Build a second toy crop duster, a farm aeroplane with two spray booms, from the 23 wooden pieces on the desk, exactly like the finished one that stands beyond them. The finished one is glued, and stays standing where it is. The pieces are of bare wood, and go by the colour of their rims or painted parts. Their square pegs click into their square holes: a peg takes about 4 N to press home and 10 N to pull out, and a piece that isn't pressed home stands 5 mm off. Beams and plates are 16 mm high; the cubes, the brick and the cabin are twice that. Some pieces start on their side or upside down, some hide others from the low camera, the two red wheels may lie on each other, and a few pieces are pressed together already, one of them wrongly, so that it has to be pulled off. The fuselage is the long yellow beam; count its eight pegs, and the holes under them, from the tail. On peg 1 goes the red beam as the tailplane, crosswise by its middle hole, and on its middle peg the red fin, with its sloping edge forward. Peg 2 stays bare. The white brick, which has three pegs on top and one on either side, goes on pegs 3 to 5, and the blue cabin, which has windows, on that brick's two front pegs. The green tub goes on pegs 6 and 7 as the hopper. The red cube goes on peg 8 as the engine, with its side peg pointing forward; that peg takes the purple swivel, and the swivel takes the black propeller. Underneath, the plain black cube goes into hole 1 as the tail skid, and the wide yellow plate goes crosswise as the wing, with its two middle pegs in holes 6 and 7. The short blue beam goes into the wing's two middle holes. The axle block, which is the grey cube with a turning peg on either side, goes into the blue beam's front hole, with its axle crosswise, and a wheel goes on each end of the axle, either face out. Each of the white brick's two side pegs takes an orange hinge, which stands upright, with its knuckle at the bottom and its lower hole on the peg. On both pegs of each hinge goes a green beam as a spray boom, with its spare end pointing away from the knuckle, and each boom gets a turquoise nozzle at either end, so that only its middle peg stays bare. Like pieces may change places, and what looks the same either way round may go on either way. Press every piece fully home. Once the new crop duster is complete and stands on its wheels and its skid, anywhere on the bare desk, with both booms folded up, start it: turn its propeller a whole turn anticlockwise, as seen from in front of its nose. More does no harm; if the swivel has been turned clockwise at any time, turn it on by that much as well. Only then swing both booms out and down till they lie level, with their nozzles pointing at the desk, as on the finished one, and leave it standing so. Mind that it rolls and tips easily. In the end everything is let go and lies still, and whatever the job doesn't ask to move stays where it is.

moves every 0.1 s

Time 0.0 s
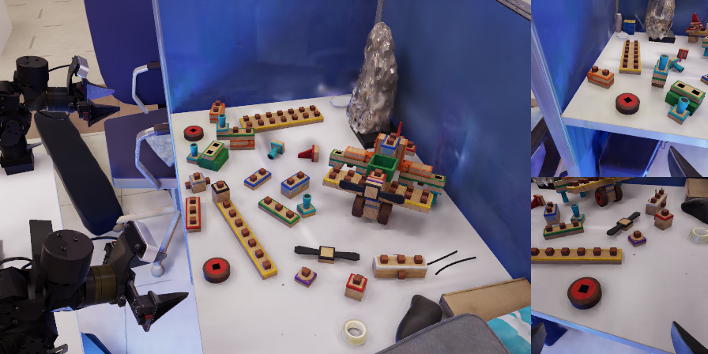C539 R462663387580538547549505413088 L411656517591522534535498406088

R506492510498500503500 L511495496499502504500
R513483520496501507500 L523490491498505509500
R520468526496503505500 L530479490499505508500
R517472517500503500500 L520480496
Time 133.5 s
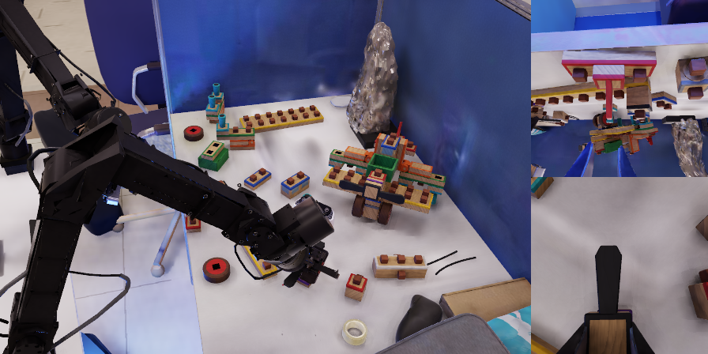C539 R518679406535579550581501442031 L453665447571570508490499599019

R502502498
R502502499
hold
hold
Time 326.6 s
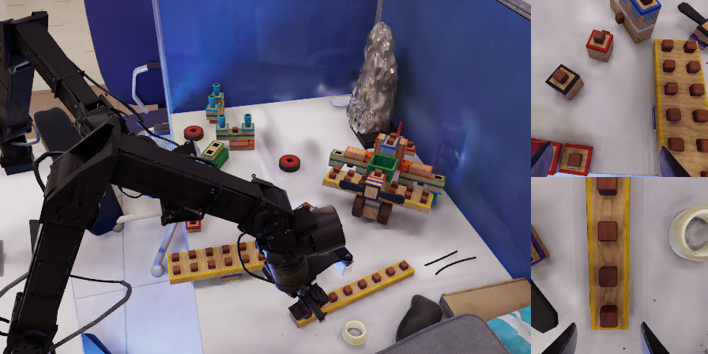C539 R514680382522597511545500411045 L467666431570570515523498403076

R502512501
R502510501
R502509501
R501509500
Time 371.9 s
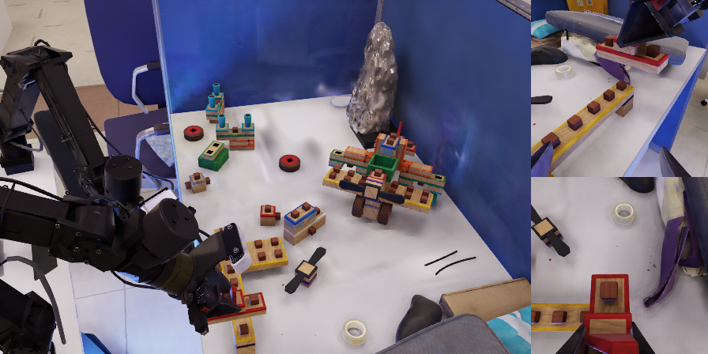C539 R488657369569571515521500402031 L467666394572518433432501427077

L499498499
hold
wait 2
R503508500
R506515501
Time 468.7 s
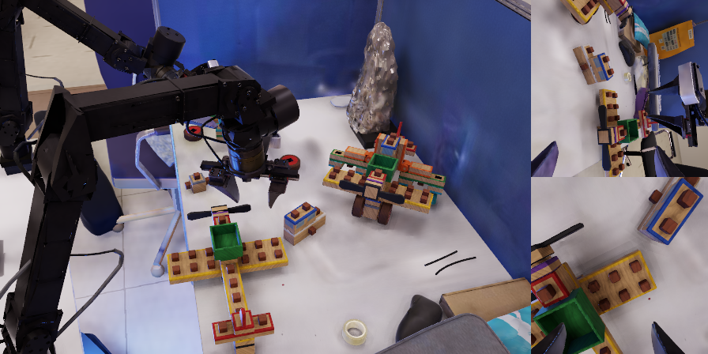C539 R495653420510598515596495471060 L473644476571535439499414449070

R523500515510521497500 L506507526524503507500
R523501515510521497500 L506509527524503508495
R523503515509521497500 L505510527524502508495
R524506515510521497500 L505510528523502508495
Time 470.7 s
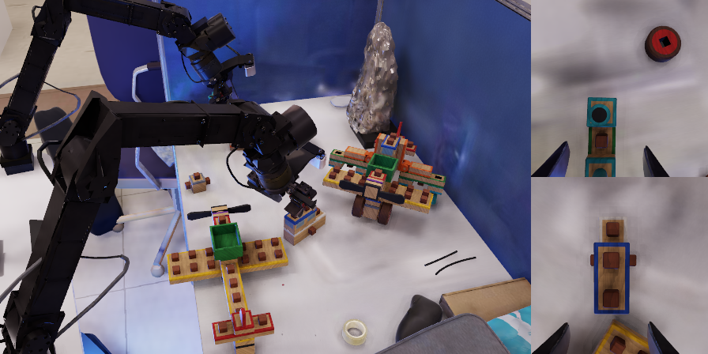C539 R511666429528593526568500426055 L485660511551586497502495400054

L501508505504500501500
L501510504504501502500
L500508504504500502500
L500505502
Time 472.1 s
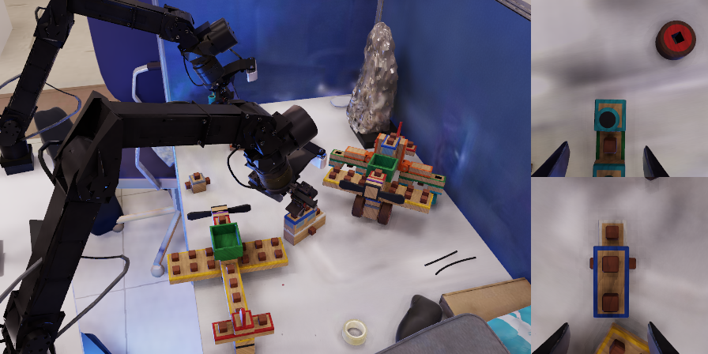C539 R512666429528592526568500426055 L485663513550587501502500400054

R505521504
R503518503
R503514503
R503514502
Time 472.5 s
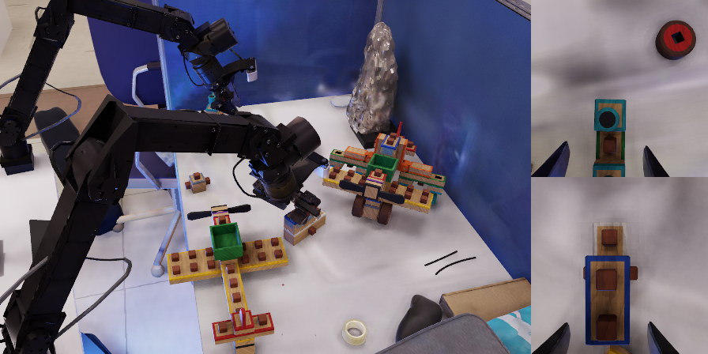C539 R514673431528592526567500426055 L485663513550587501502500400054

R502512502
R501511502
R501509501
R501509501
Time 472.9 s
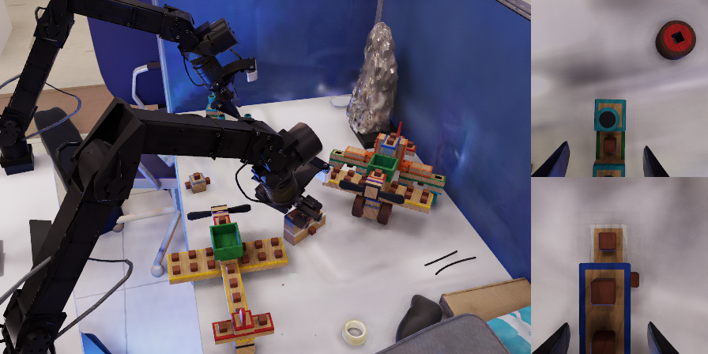C539 R515676432528592526567500426055 L485663513550587501502500400054

R500510501
R500509501
R499506500499500500491
R499503500499500500491
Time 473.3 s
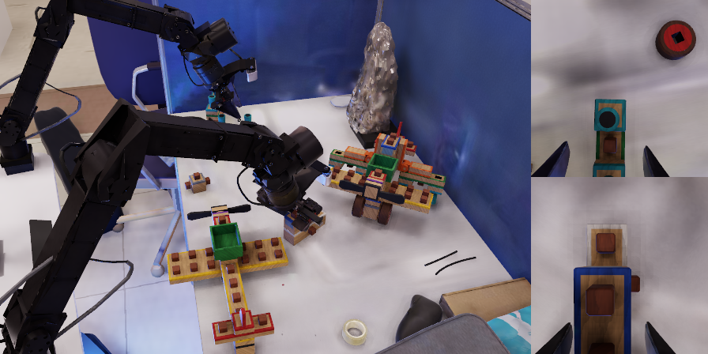C539 R516678432528592526567500426049 L485663513550587501502500400054

R498502500499500500495
R498502500
R498502500
R499502500
R499501500500500500460
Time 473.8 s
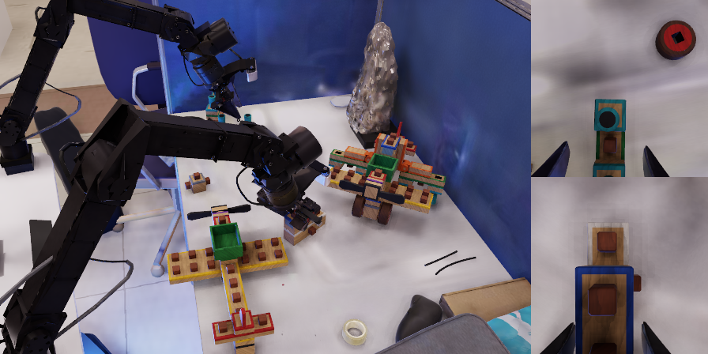C539 R515678432528592525567500426040 L485663513550587501502500400054

R499501500500500500460
R500501500500500500467
R500500500500500500470
R500500500500500500470
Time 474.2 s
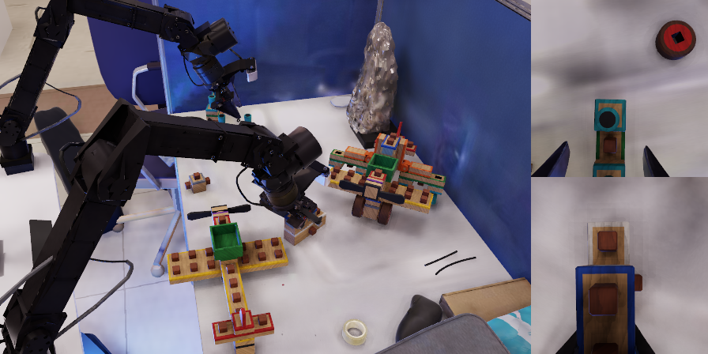C539 R515678432528592525567500426031 L485663513550587501502500400054

R500500500500500500470
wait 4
L505510500
L509517500
L509518500
L509514500
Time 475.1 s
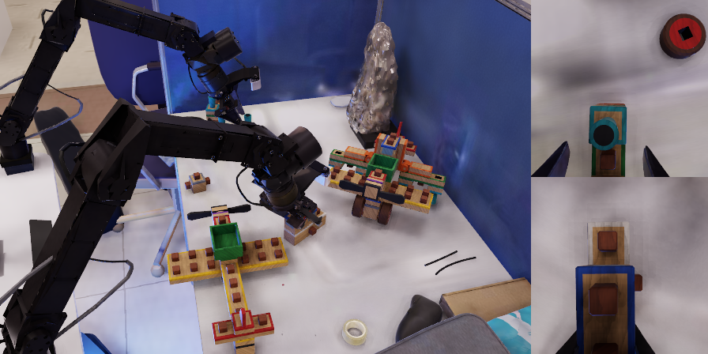C539 R515678432528592526567500426031 L487668513549587501502500400054

L509510500
L508510500
L507507500
L506505500
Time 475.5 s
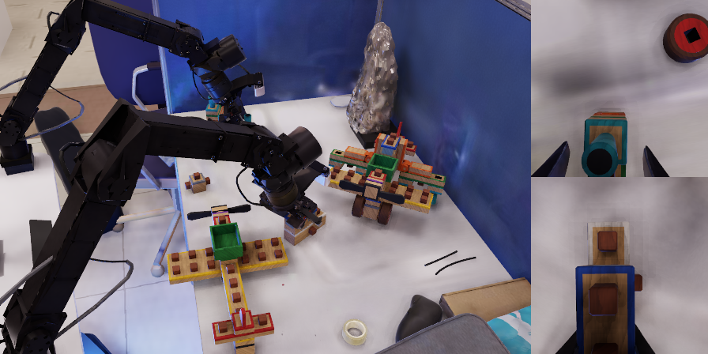C539 R515678432528592525567500426031 L489672513549587501502500400054

L505505500
L505506500
L505507500
L504504500
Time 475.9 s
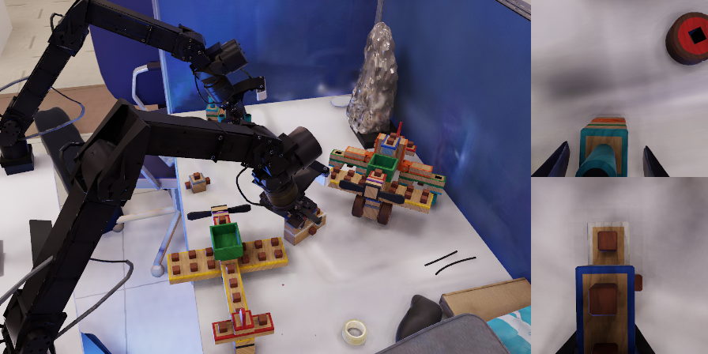C539 R515678432528592525567500426031 L490675513549587501502500400054

L504501500500501499492
L503498500500501499492
L502499500500500499495
hold
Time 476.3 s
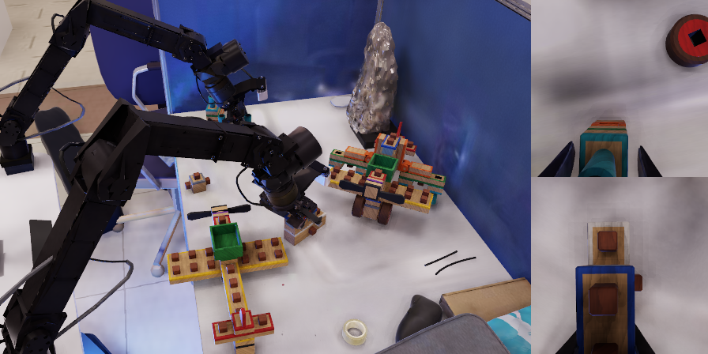C539 R515678432528592525567500426031 L491675513549587501501501400046

hold
hold
L500500500499500500460
L500500500499500500460
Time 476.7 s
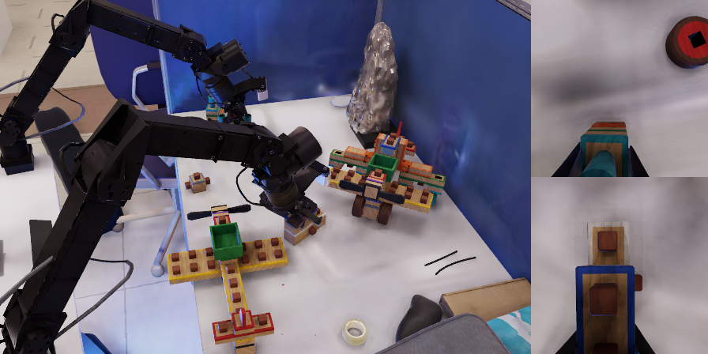C539 R515678432528592525567500426031 L491675513550587501501501400032

L500500500500500500468
L500500500500500500470
L500500500500500500470
L500500500500500500470
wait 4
R500485500 L499484500
R499471500 L499468500
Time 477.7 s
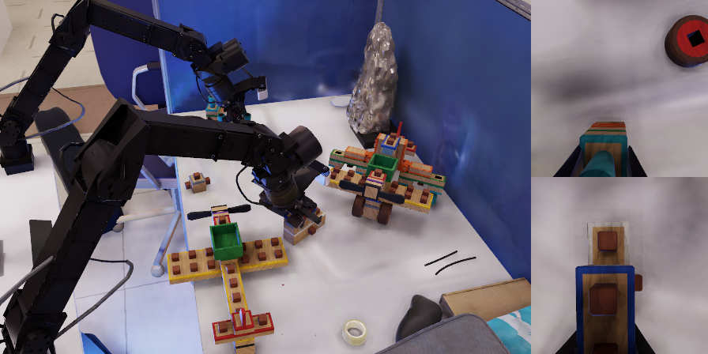C539 R515677432528593525567500426031 L491673513549587501501500400031

R496456503504501499490 L497451498499498499490
R492447506507503497490 L495441496497496498490
R485444513513505496490 L491434493495494498490
R479445518517506496490 L488433492494492499490
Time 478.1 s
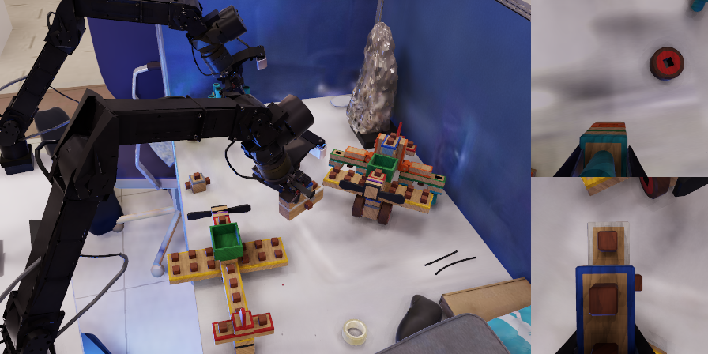C539 R511660434532589531564504423031 L490652512551586501507497400031

R480459518518506496490 L486443491492491500490
R485472517516506496490 L485454490492491500490
R488480515515506496490 L485462490492490500490
R493483511511504496490 L489473492494493500490
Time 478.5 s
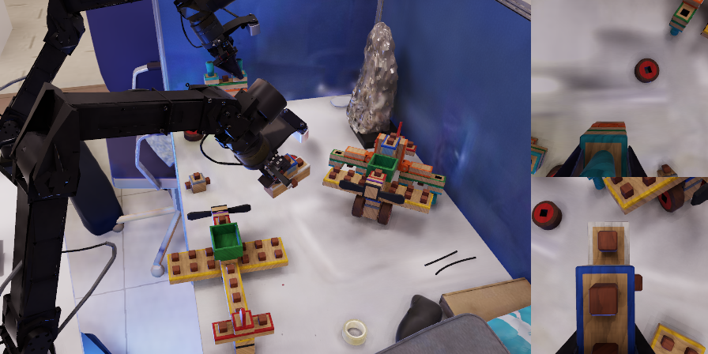C539 R505653438537583542559514421031 L487637510551586499517489402031

R490481515515505495490 L487475490491490499490
R485482518518507494490 L482475487488486499490
R480482522521508493490 L478475483486482498490
R482481523523509492490 L478477482485481496490
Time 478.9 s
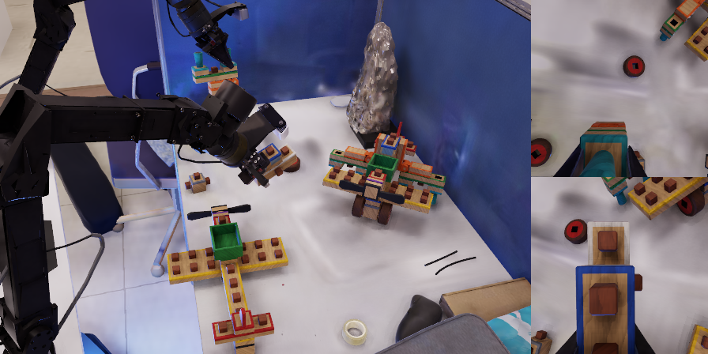C539 R496650444545571554554527420031 L480628505552585497534476409031

R483481522524510492490 L481485483485481496490
R483482522524510493490 L483488485485481496490
R483482521524509493490 L484490485485481495490
R483483521524510492490 L483492485485480495490
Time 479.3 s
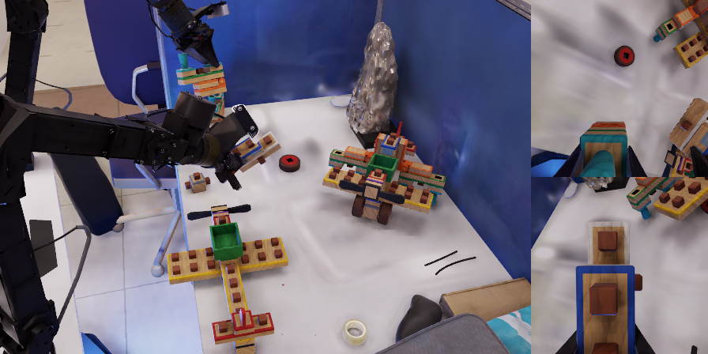C539 R487650452555554564548542423031 L472626499555584495553460425031

R483483520524510492490 L484494484485480495490
R483483520524510492490 L484496485486480495490
R483483519524510492490 L484498486486480496490
R483486519524510493490 L484499487486480496490
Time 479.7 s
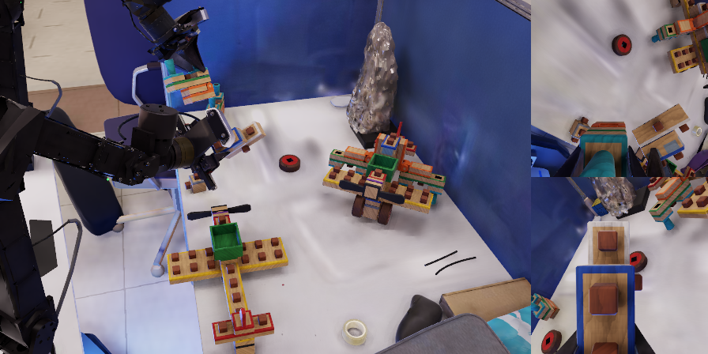C539 R479649459565533568544557430031 L465627493558581494567448448031

R483490517523510494490 L485501488486481495490
R486490513521509494490 L488502490488483495490
R490489510518508495490 L491501492491486496490
R496488505512505496490 L497498496495491497490
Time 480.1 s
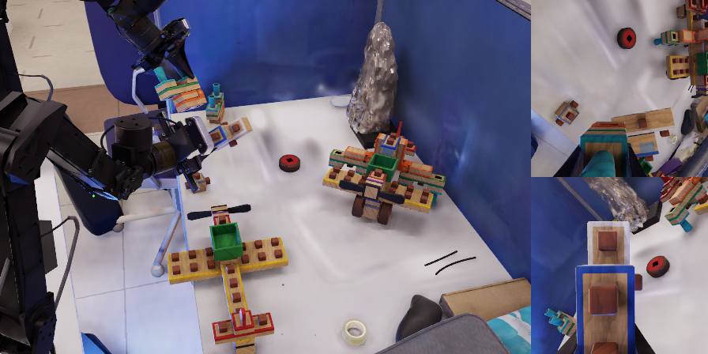C539 R472649464572516567542567438031 L459629489561579494574441468031

R497490504510504497490 L500496499498496498490
R496493504509504497490 L502496501500498498490
R494495505509503498490 L501496501
R495494504509503498490 L501496501
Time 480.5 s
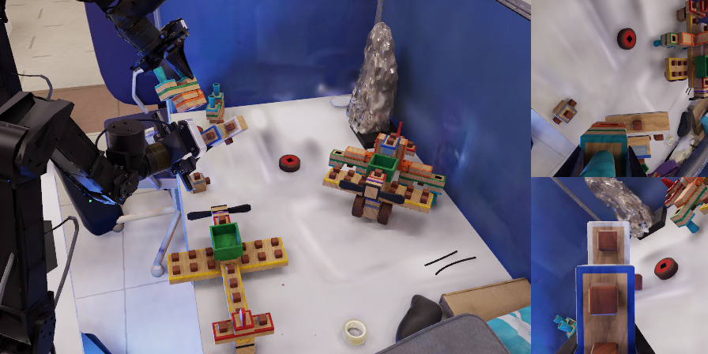C539 R470650466575511566541570442031 L459629489561579495575440470031

R497494504509503498490 L501496501
R496495504508503498490 L501497500
R496494504508503498490 L500498500
R498492503507503498490 L500498500
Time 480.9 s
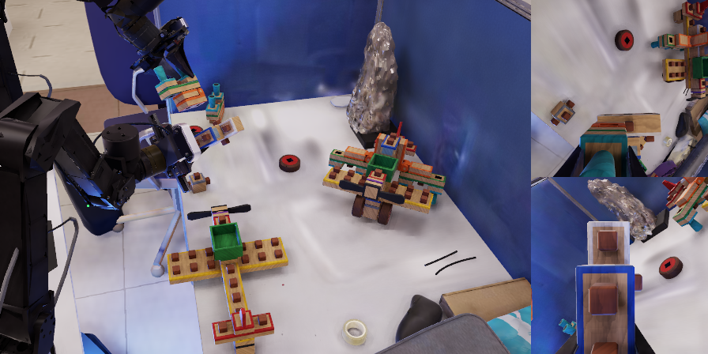C539 R468651467577505564541573445031 L460628489562578495574439470031

R500491501505502498490
R501491500504501499490
R501492501503501499490
R501492501503500499490
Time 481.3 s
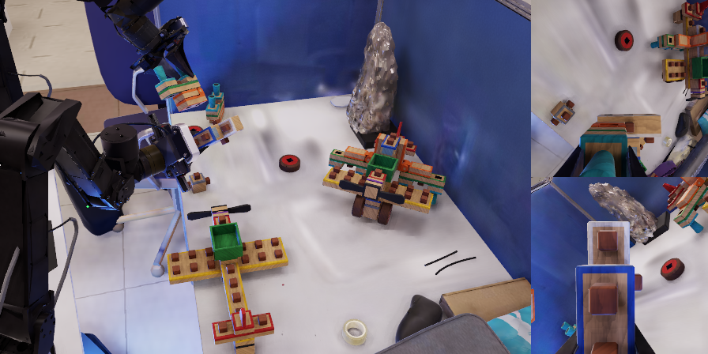C539 R468650467577504563541574446031 L460628489562578495574439470031

R501492501503500499490
R501494500
R501496500
R501497500
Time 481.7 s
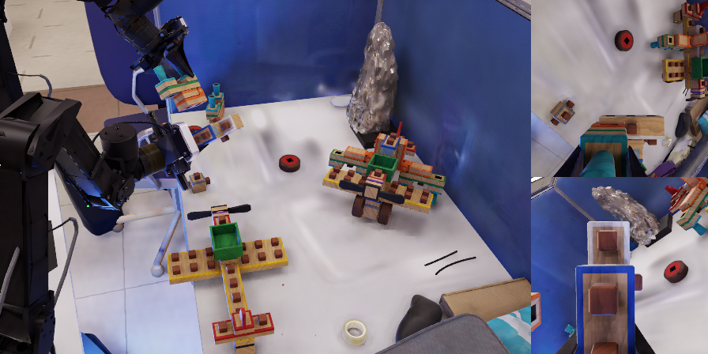C539 R468649467578502563541574447031 L460628489562578495574439470031

R500498500
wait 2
L507502494
L513503490
L514504489499500500490
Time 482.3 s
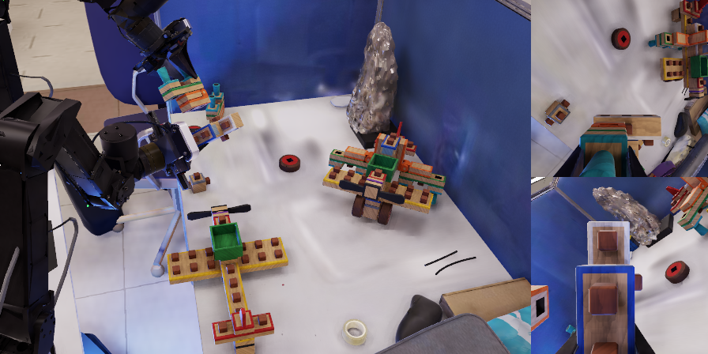C539 R468649467577502563541575448031 L462629487562578495574440470031

L513504491
L512502493
L511502493
L509502494499500500490
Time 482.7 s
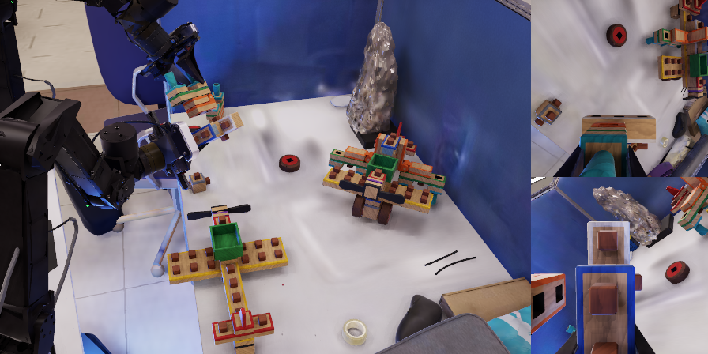C539 R468649467577502563541575448031 L466630484562578495574439471031

L508502495
L507502496
L506504495
L505505495
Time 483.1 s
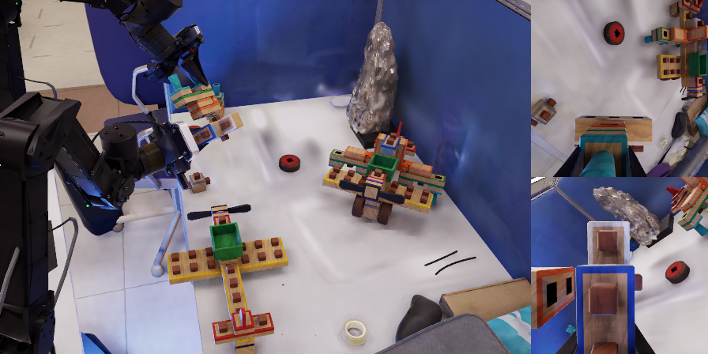C539 R468649467577502563541575448031 L468630483562578494574439471031

L504504496
L503502498
L502502500
L502502500
L502502500
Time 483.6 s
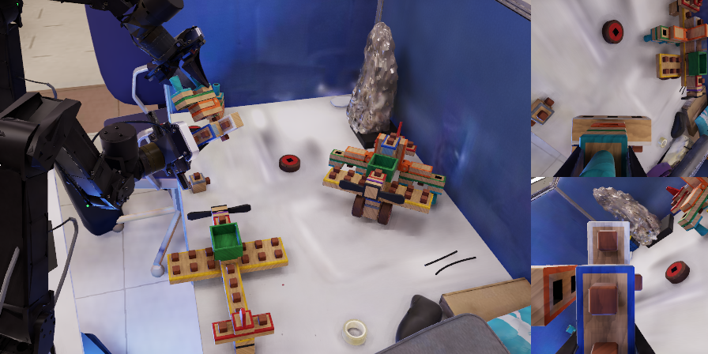C539 R468649467577502563541575448031 L468631482562578494574439471031

L502502500
hold
hold
hold
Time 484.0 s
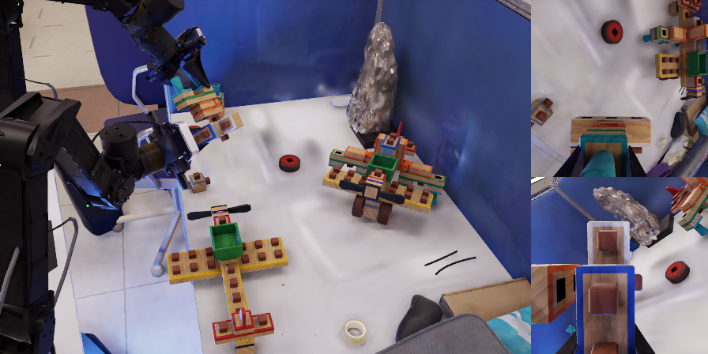C539 R468649467577502563541575448031 L469631482562578494574439471031

hold
L500501500
L499501499
L500501499
L500501499
L500501498
L500501498
L501502498
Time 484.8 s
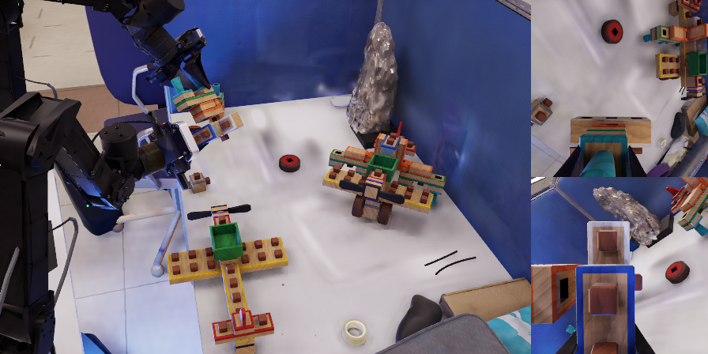C539 R468649467577502563541575448031 L469631481562578494574439471031

L501503498
L501503498
L501504497
L501503498
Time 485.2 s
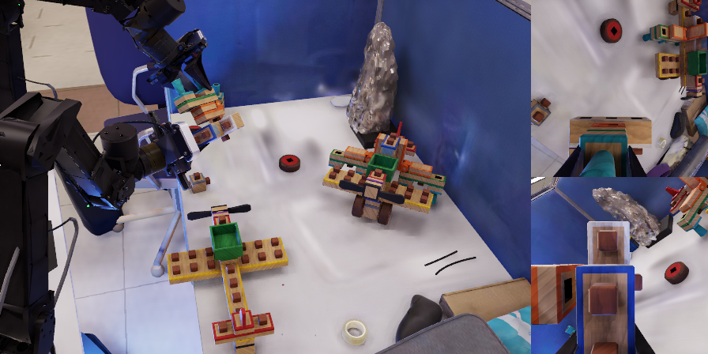C539 R469649467578502563541575448031 L469632481562578494574439472031

L500503499
hold
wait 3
R499496502501500499490 L500504498
R497493504502499499490 L501507495500501502490
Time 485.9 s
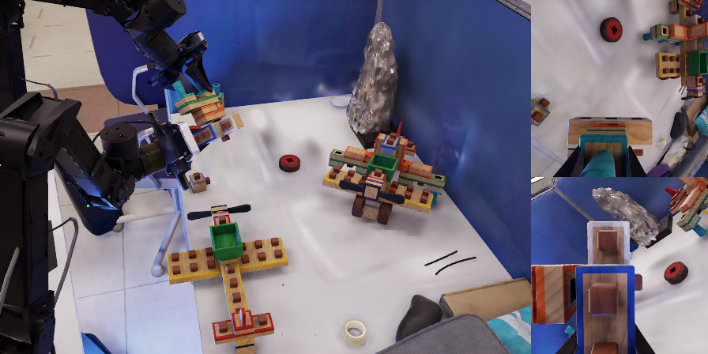C539 R469649467578502563541574447031 L470633480563578494574439472031

R495488506504497499490 L500509494500501503490
R493484509506495498490 L498510494499502504490
R491479511508494498490 L497510494499502504490
R489476512509493497490 L497511493499503504490
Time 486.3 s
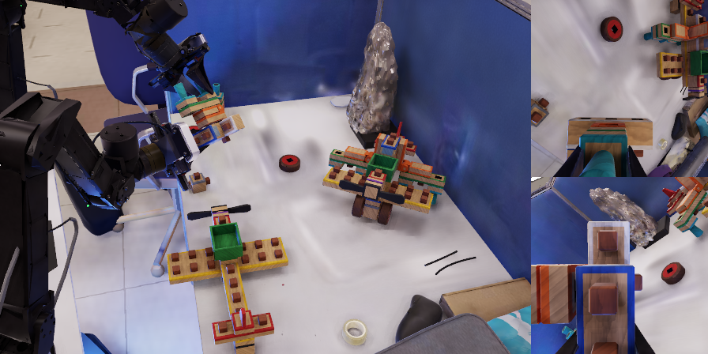C539 R469649467578502562540574446031 L470633480562578494574439472031

R489475513510493497490 L496512492499503504490
R488473513510492497490 L496512492498503504490
R490476511509493497490 L496511493498503504490
R490477511509493497490 L496510493498503504490
R492483509507495498490 L496507495499502503490
R495487507505496498490 L497505497499502502490
R496490505504497499490 L497503498
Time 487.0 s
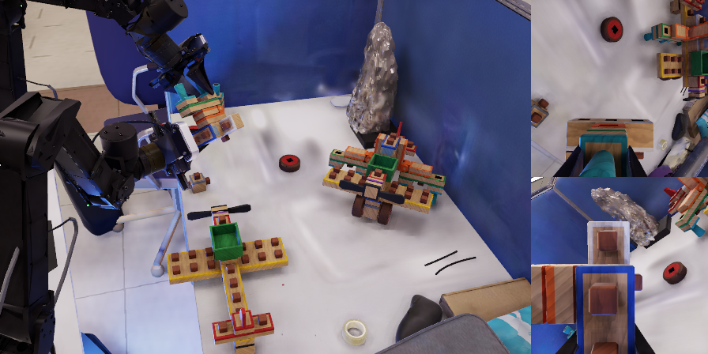C539 R469649467578502562541574446031 L470634480562578494574439472031

R496491505504497499490 L497503498499501502490
R497493504503498499490 L497502499
R499495502502498500490 L497501499500500501490
R500498501501499500490 L498499500
R501501500 L498498501
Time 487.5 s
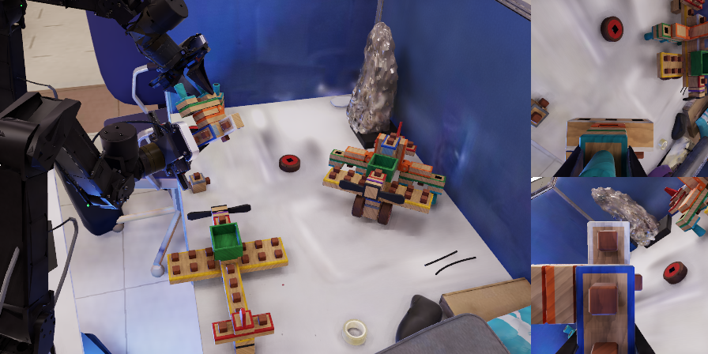C539 R468649467578502563541574447031 L470634480562578494574439472031

R502502499500501500490 L498497502501500500490
R502502499 L498498502
R501502499 L499498502
R501502499 L499498502
R502502499 L499498502
R502502499 L499498502
R501502499 L499498502
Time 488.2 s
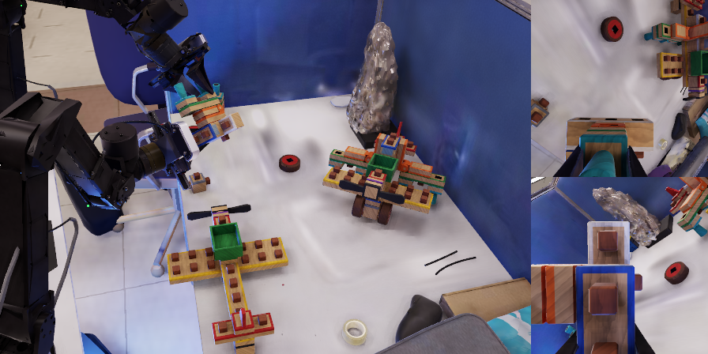C539 R468649467578502563541574447031 L470633480562578494574439472031

R501502499 L499499501
R501502499 L499499501
R502502499 L499499501
R501502499 L499499501
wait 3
R501501499
L500499501500500500516
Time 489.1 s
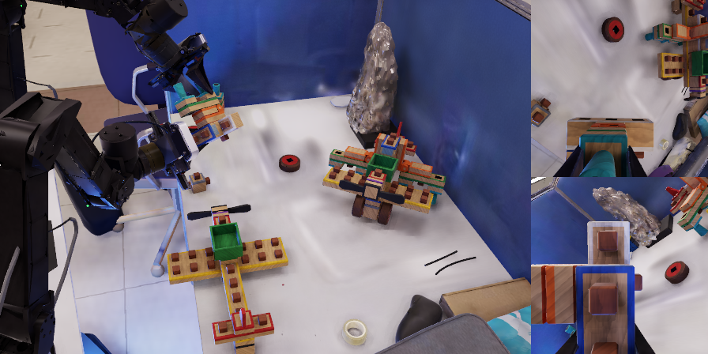C539 R468649467578501563541574447031 L470634480562578495574440471031

R501501499 L500499501500500500516
L500499501500500500513
R497497503 L500502497
R496496504502496500490 L500503497
